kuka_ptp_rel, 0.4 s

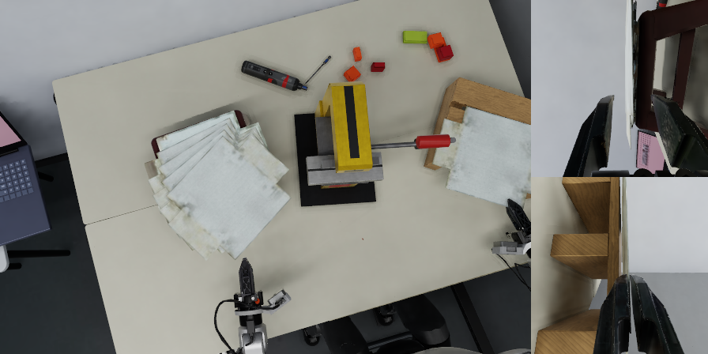R joints 8 -53 -12 23 -44 -37 -22, 299 -324 100, 98 20 -3, 3 0 100, 2. L joints 5 59 11 4 32 -20 8, 330 309 159, 99 -16 0, 0 -1 -100, 34. Camera 350 260 1261, 14 -4 -99, -26 -97 0

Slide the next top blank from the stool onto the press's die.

R: PTP_REL {A1 -0.25, A2 -0.11, A3 0.44, A4 0.59, A5 -0.25, A6 -0.06, A7 -0.66}
R: GRIP(0.0)
L: GRIP(34.3)
